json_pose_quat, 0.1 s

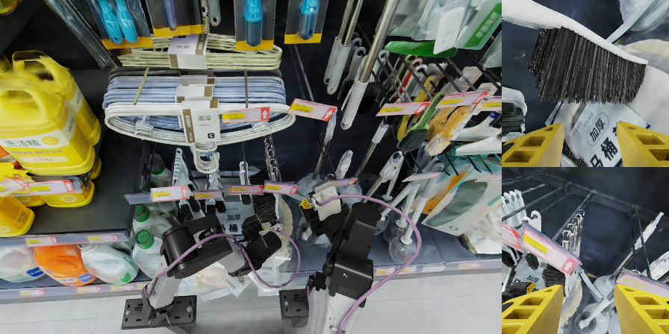R 192 -212 585, 91 21 -36, 31 -92 24, 43. L 263 -79 291, 87 -17 -46, -48 -47 -74, 43. Camera -161 -26 1245, 57 -3 -82, -6 -100 0
{"right": {"position": [0.192, -0.212, 0.585], "rotation": [0.009, 0.800, 0.198, 0.567], "gripper": 0.043}, "left": {"position": [0.263, -0.079, 0.291], "rotation": [0.199, -0.711, 0.473, -0.481], "gripper": 0.043}}

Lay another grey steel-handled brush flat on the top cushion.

{"right": {"rotation": [0.009, 0.800, 0.199, 0.567], "gripper": 0.044}, "left": {"position": [0.279, -0.109, 0.349], "rotation": [0.088, -0.755, 0.261, -0.596], "gripper": 0.044}}
